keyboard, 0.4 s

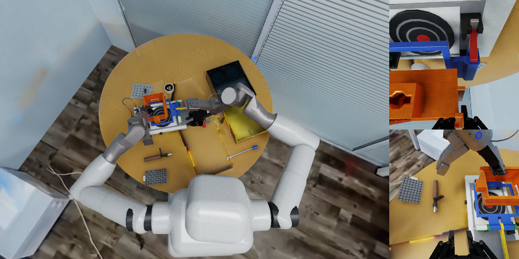R -27 984 363, -70 71 -13, -18 1 98, 18. L -251 1067 471, -11 73 67, -98 1 -18, 8. Camera 1227, 0 95 31, 100 0 0

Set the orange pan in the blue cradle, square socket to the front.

R> x1 L> d11 f7 s3 i1 x8
